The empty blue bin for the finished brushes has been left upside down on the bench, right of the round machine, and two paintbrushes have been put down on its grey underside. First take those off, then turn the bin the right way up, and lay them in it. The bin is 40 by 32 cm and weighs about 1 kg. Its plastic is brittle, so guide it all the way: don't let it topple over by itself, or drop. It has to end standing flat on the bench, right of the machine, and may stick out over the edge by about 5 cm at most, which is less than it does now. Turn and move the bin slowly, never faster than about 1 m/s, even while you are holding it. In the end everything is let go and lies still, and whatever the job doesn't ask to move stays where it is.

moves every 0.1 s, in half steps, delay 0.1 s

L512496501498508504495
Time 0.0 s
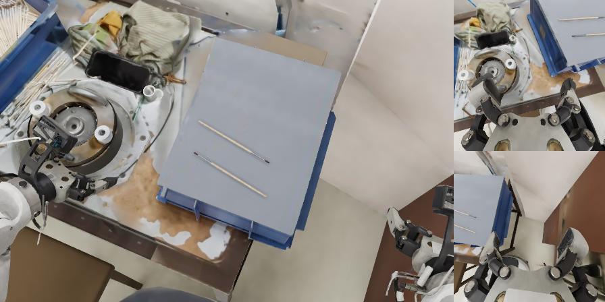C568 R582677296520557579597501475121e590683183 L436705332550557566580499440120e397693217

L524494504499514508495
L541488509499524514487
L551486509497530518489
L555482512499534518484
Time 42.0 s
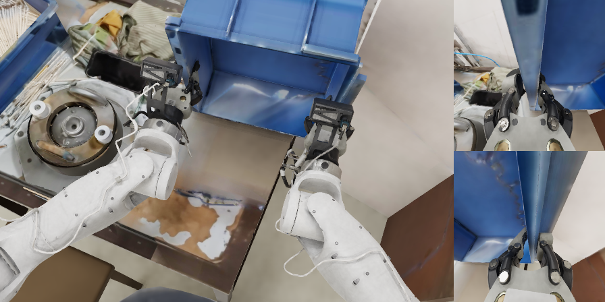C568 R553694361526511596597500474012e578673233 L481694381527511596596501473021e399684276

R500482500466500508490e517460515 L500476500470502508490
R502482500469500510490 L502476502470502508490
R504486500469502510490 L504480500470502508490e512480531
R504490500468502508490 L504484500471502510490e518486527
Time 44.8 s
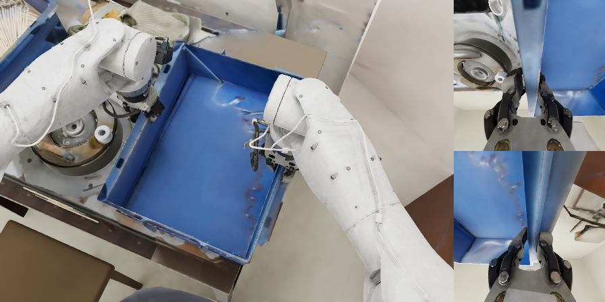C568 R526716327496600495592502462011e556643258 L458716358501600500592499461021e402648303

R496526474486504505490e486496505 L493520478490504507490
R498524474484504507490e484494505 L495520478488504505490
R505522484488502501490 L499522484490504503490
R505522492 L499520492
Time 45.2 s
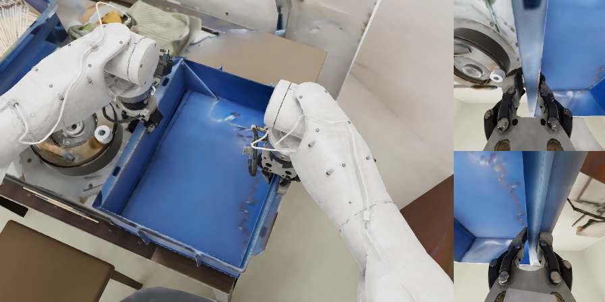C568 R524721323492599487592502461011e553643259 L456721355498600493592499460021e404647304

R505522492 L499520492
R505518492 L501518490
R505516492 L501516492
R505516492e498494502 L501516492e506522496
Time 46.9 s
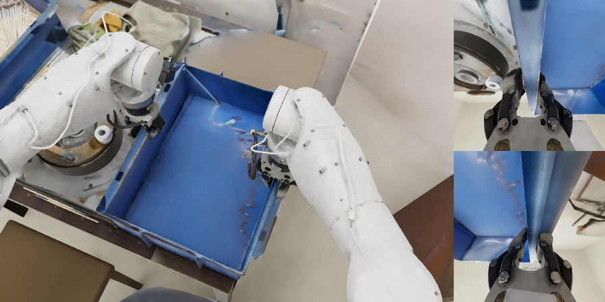C568 R524726322492599485592501461011e550644259 L457726354497600492591499459021e405651303

R504502498
hold
hold
hold
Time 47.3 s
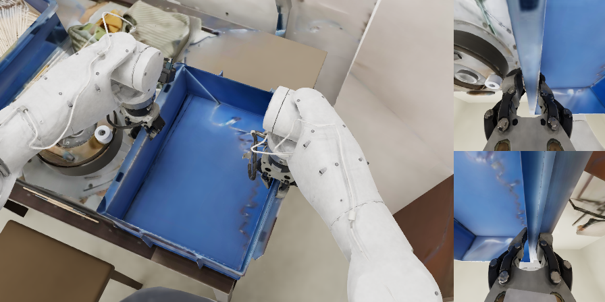C568 R525726322492599485592501461011e550644259 L457727354497600492591499458021e405651303

R504502500 L500502500
R504504500 L500504500
R504504500500502500540 L498504500500498500530
R502502500500502500540 L498504500500498500530
R500502498500500500540 L500502502502500500525
R492502497500498500529 L500502504502500500507
R492500497500496502516 L500502504
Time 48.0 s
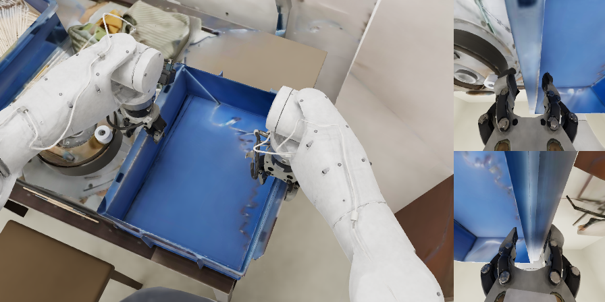C568 R526727322493599485591501459061e551644259 L457727353497600491591499458050e405651303

R494500498500498502507 L500502504
hold
hold
hold
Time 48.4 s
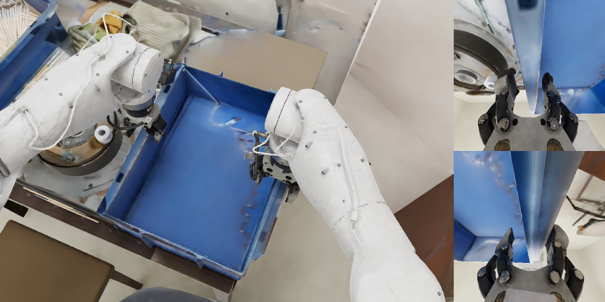C568 R525727322492599485592501460067e552643259 L457727353497600492591499458050e404650302

hold
R500478502502500498500 L500474502506502498500
R500454504506500496500 L500450502512504495500
R505420510510498495500 L500414504519508491500
R507402512514498495500 L500392502525512488500
R528414504512498495500e543422485 L490416495519520489500
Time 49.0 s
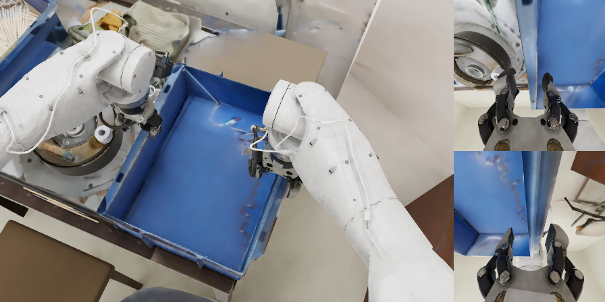C568 R526713323495599491592500460067e557635258 L456713353502600504589500454050e396647300

R546436493510496495500e547428479 L477452486511526491500
R560454492507496491500 L473474482506522496500e456502475
R559464486506496496500 L470486478504522498496e460504475
R563472482506494498500 L470494476502526496500
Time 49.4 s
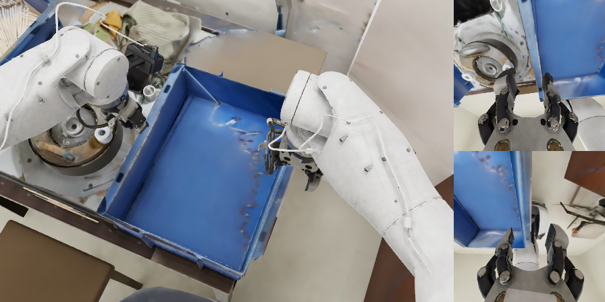C568 R534703321498600496593501463067e567624254 L451706351507599509579500439049e386644295

R565476484504496498500 L466498476502524498500
R565476482504496498500e538460469 L466496478502524498500
R567476479504496496500e538456465 L466496474500526498500
R571474481506496494500 L466496476502522498500
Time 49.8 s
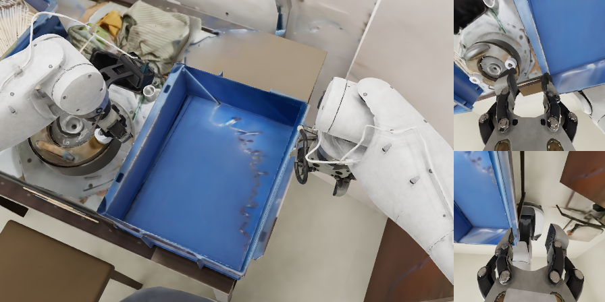C568 R547698317499600499594501466067e575619248 L444706346510599508567499425047e378642290

R540486491 L460498473502528498495
R514496497 L450500465502534498494
L441504462502534498494
Re490482501 L439506458500536498500
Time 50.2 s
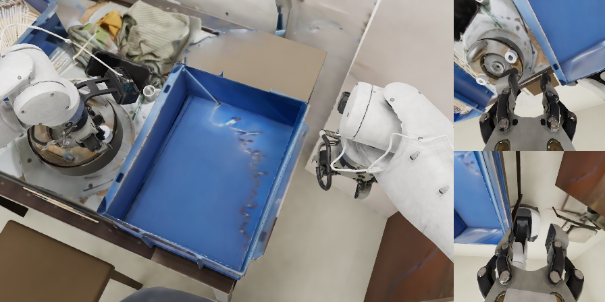C568 R552697316500600501594500467067e578615245 L434706340514599508548500412041e370637282

Re488478501 L462504472500520500500
R506498500 L462508472500516500500
L453512463500528498500
L448512467500522500500
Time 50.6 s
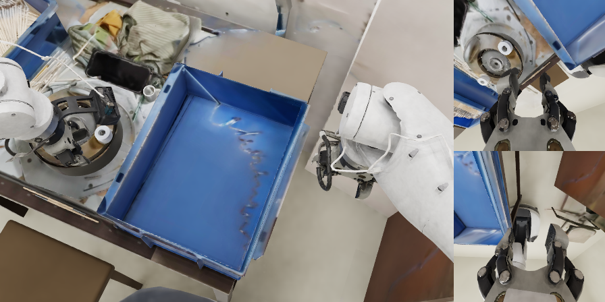C568 R552697316501600501594500467067e577614245 L425708334516599505530500405040e364631274

L452516467500518500495
L447520461500522500495
Re488482503 L441524458498524502500
Re486482503 L445532462498526502500
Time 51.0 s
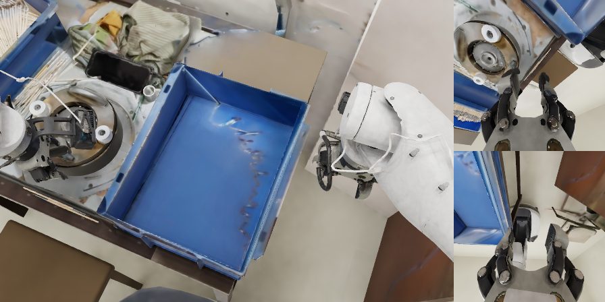C568 R552697316499600500594501467067e577613245 L415711327517598503515501401036e360625266

R504498502 L450542465498528502500
L460540469498522500500e499474490
L468548476498520500500e502486504
L473562480498526502500
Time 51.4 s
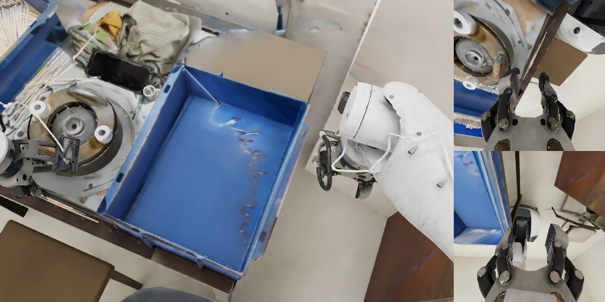C568 R552697316500600501594500467067e576611245 L408718322518598501498501400036e359622263

L481558483496522502500
L491558489496520500500
Re490486501 L498564496498522500500
Re490486501 L500566494498522500500
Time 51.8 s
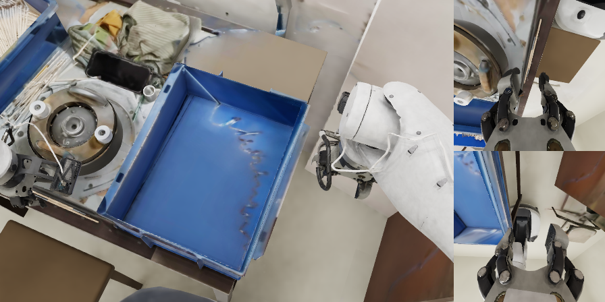C568 R552697316499600500594501467067e575611245 L404732320516599497478500402036e360626266

R504498500 L500542496498512500500
L500534496498510500500
L500534500500512500500
L500534496498510498500
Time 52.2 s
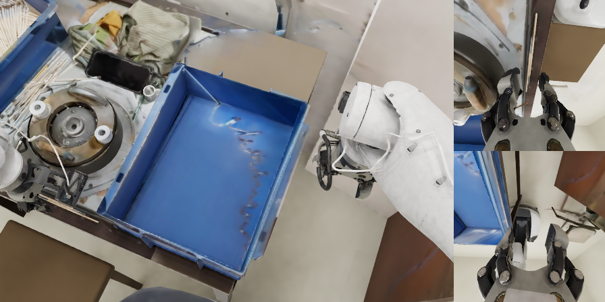C568 R552696316500600501594500467067e575610245 L405741320516599495469500405036e361631269

L500526498500508500500
L498520500500506500500
L500516500500506500500
L498514500
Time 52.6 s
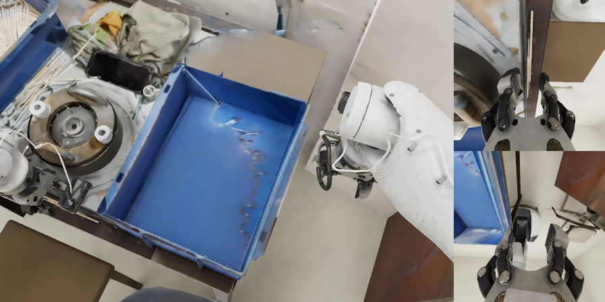C568 R552696316500600501594500467067e574609245 L404745320515599494464500407036e362634271

L502514498498504500500
Re490490501 L500514500
Re490490501 L500512500500504500500
L500510500
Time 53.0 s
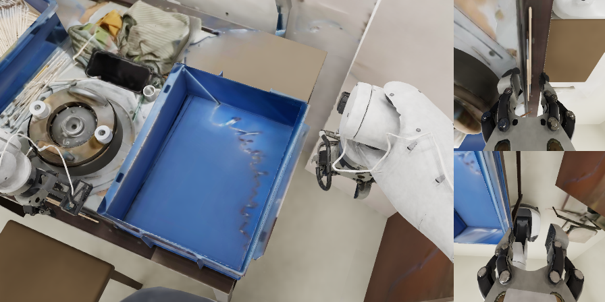C568 R552696316500600501594500467067e574609245 L404748320515599493461500408036e362636272

L500506498
hold
hold
hold
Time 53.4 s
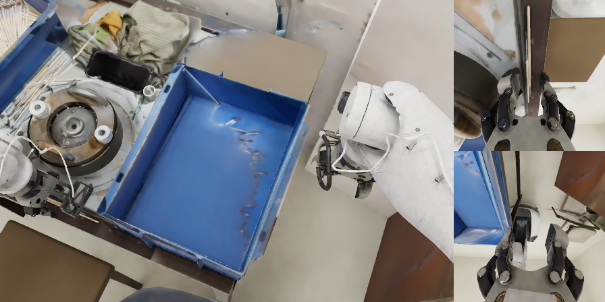C568 R552696316500600501594500467067e574608245 L405749320515599493461500408036e363636272

hold
hold
hold
L500504502
L500508502
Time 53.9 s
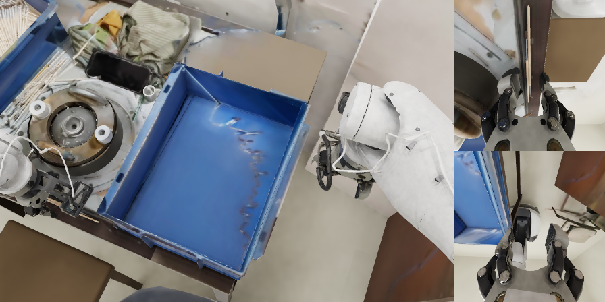C568 R552696316500600501594500467067e573608245 L404749320515599493461500408036e363637272

L502510502
L502508500
L502506500
L502504498500502500465
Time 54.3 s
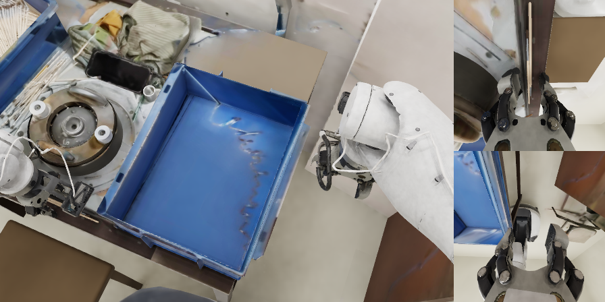C568 R552696316500600501594500467067e573608245 L404750320515599493461500408036e363637272

L502502500500502498465
L502500498500500498479
L500500500500500500495
L500500498498500500495
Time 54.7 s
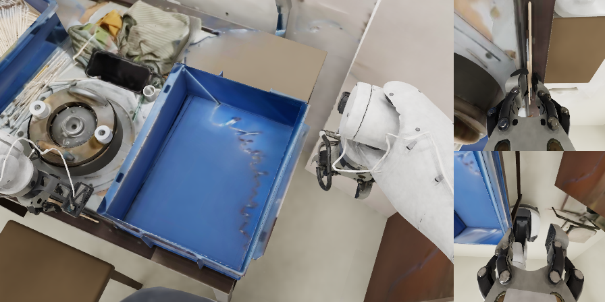C568 R552696316500600501594500467067e573608245 L404751320515599493460500408007e363637273

L502500500500500500495
hold
hold
hold
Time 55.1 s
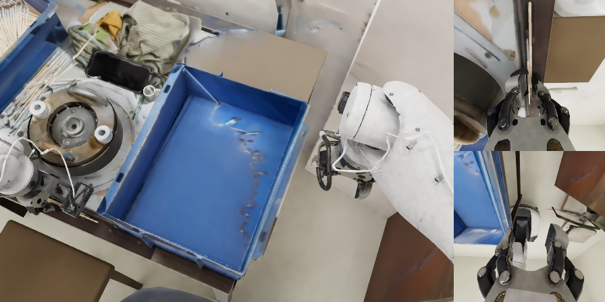C568 R552696316500600501594500467067e573608245 L404751320515599493460500408007e363637272

hold
L502476500500492500495
L504450502500484500495
L501416512502474500495
L503394514502468500495
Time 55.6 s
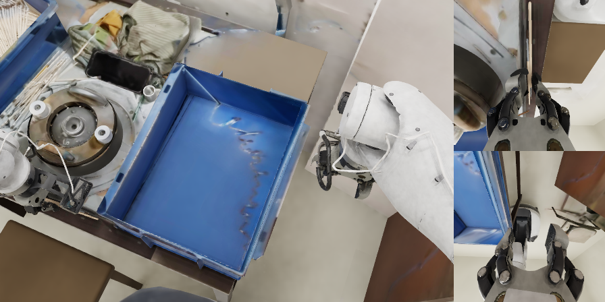C568 R552696316500600501594500467067e573608245 L405742320517598494472499404007e361632270

L503386516502468500495
L507386516502468500495
L525394518502468502495
L546400521504468502495e504454496
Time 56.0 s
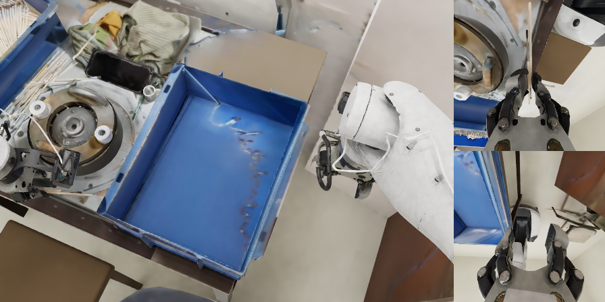C568 R552696316500600501594500467067e573608245 L407720322517599497497498400007e359623265

L563430518504478500495e507478512
L565458510500486502495
L571474505500490500495
L573484509502492498495
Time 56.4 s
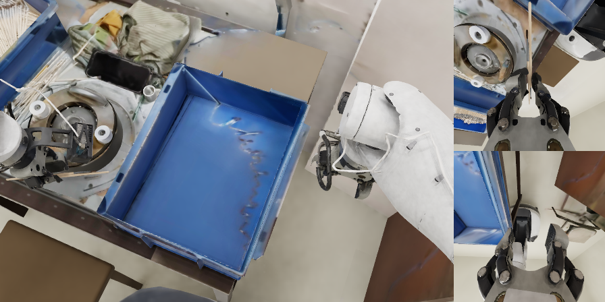C568 R552696316500600501594500467067e573608245 L420709324516599501511499401007e361625268

L577490509502496498495
L579494509500496498495
L553494507
L551494509502498498495
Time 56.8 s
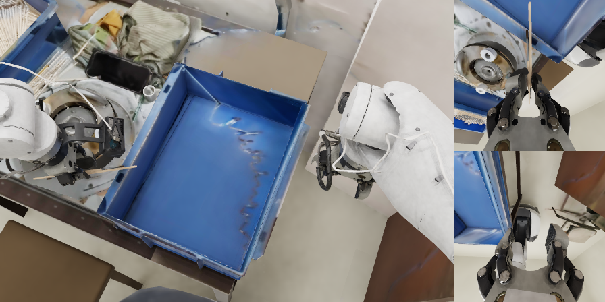C568 R552696316500600501594500467067e573608245 L433709325517598501514499401007e365639274

L559496512502494500495
L577494511502496498495
L545496509
L547496509502496498495
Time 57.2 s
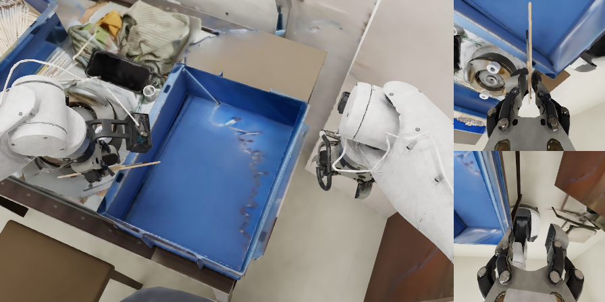C568 R552696316500600501594500467067e573608245 L445708327517598502516499401007e371648280

L557498512500494500495
L575496509500496498495
L543494511
L543494511502498500495
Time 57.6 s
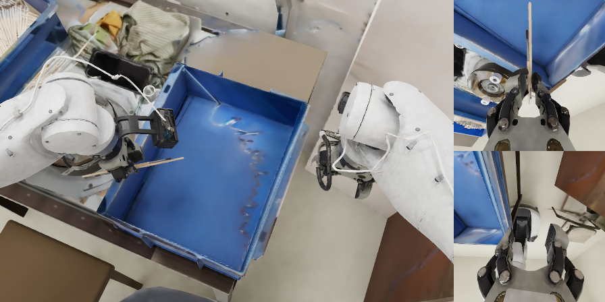C568 R552696316500600501594500467067e573608245 L456708328518598503520499402007e379652287

L559498512500494502495e543490541
L573496511500494502495
L543494509
L543496509
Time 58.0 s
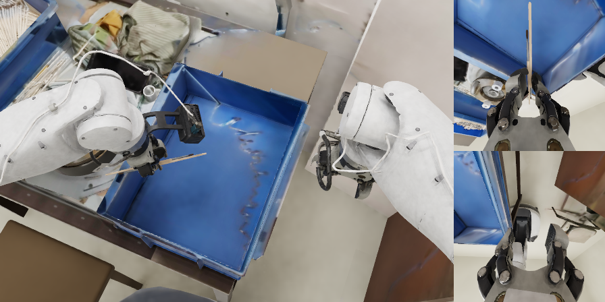C568 R552696316500600501594500467067e573608245 L467707329517598503523499403007e387651294

L557500512502494500495e546494531
L573498511
L543496509
L539510507500496500495
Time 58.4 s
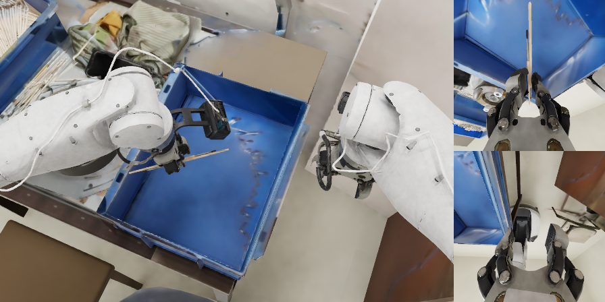C568 R552696316500600501594500467067e573608245 L479707330517598504525499403007e396652299

L551526511500494502495
L563532508500496500495
L540548505
L518564505
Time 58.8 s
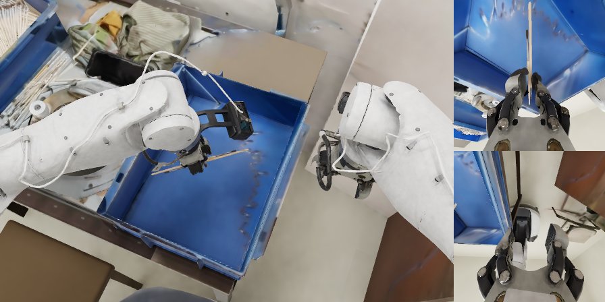C568 R552696316500600501594500467067e573608245 L488712332517598505528500404007e404655301

L508576501498496502495
L504576500
L498576498
L494574498
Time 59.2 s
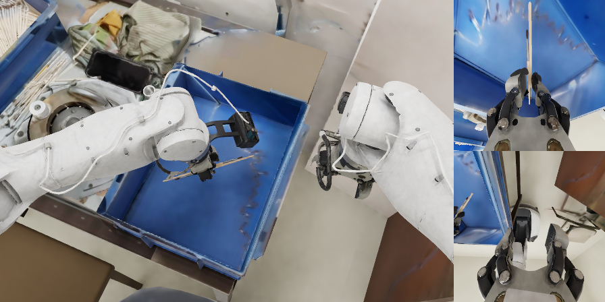C568 R552696316500600501594500467067e573608245 L491728333518598505530500404007e407660300

L496550498
L496540498
L498538502
L496542498e507528485
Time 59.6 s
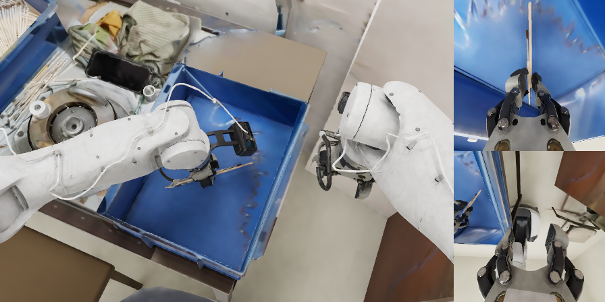C568 R552696316500600501594500467067e573608245 L491738332517598505530499404007e409664298

L496534500e507528485
L498526498
L498520502
L498516502
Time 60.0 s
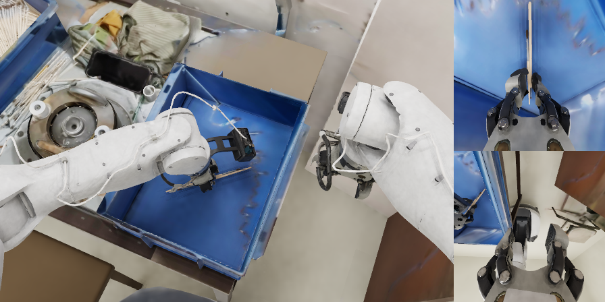C568 R552696316500600501594500467067e573608245 L490743332517598505530499404007e410667296

L498516500
L498516500
L498512500
L496512500
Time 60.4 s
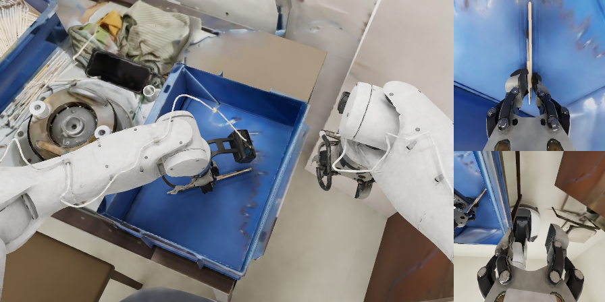C568 R552696316500600501594500467067e573608245 L490745332517598504530499405007e410668296

L496512502
L496508500
L498504500
hold
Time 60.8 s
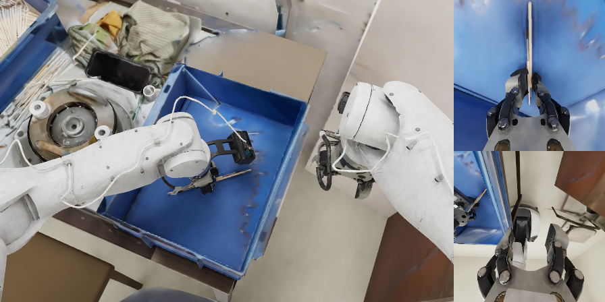C568 R552696316500600501594500467067e573608245 L490747332517598504530499404007e410668296

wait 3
L498502502500500500514
L498502502500500500509
L500500500500500500506
hold
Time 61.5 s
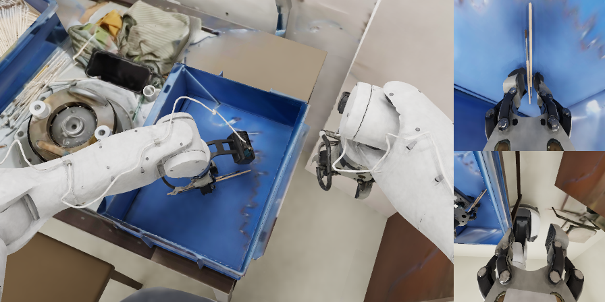C568 R552696316500600501594500467067e573608245 L490747332517598504530499405015e410669296

hold
hold
L500494500500500500513
L500488500500500500513
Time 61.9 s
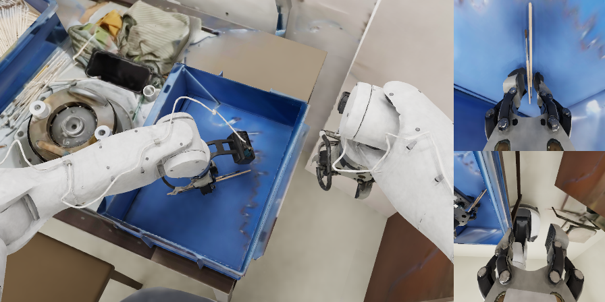C568 R552696316500600501594500467067e573608245 L490747332517598504530499404019e410668296

L500464502500500500512
L500442504500500500505
L504412506502500498509
L504394504502500498507
